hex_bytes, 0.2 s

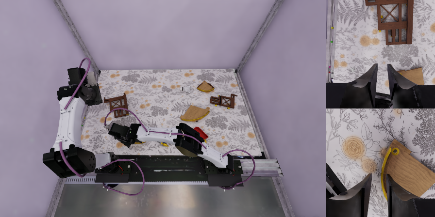R -230 824 268, -46 85 26, 49 0 87, 25. L -356 625 420, -11 82 56, 98 0 20, 17. Camera 858, -2 86 51, 100 2 0

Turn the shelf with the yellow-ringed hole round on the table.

7FC7FD7FB8007F57FDB6B800800800800800800CC0
